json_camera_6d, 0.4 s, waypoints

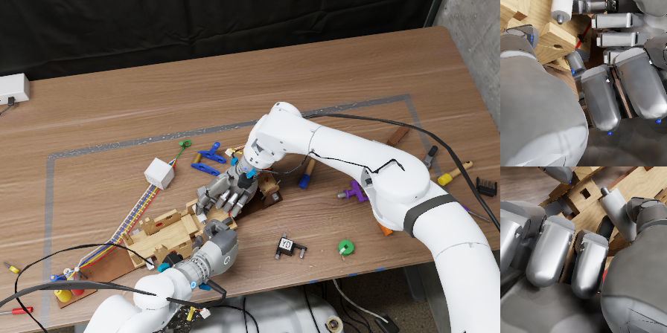R -120 113 1134, -63 78 -8, -28 -32 -91, 18, tips -59 -150 230, -57 -176 231, -30 -145 134, -9 -147 131, 10 -154 122. L -98 158 1108, -37 -46 81, 90 -40 18, 35, tips -62 146 224, -63 194 226, -30 153 127, -9 155 123, 10 161 115. Camera 1131, 0 -47 -88
{"right": {"position": [-0.120, 0.113, 1.134], "rotation": [0.729, 0.544, -0.416, -0.278, -0.320, -0.906], "gripper": 0.018, "thumb": [-0.059, -0.150, 0.230], "index": [-0.057, -0.176, 0.231], "middle": [-0.030, -0.145, 0.134], "ring": [-0.009, -0.147, 0.131], "little": [0.010, -0.154, 0.122]}, "left": {"position": [-0.098, 0.158, 1.108], "rotation": [-0.239, -0.796, -0.556, 0.899, -0.398, 0.182], "gripper": 0.035, "thumb": [-0.062, 0.146, 0.224], "index": [-0.063, 0.194, 0.226], "middle": [-0.030, 0.153, 0.127], "ring": [-0.009, 0.155, 0.123], "little": [0.010, 0.161, 0.115]}}

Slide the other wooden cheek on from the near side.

{"right": {"position": [-0.120, 0.113, 1.134], "rotation": [0.730, 0.543, -0.415, -0.277, -0.320, -0.906], "gripper": 0.000, "thumb": [-0.059, -0.150, 0.230], "index": [-0.057, -0.176, 0.231], "middle": [-0.030, -0.145, 0.134], "ring": [-0.009, -0.147, 0.130], "little": [0.010, -0.154, 0.122]}, "left": {"position": [-0.099, 0.156, 1.109], "rotation": [-0.240, -0.795, -0.556, 0.899, -0.399, 0.183], "gripper": 0.000, "thumb": [-0.062, 0.146, 0.224], "index": [-0.063, 0.194, 0.226], "middle": [-0.030, 0.153, 0.127], "ring": [-0.009, 0.155, 0.123], "little": [0.010, 0.161, 0.115]}}
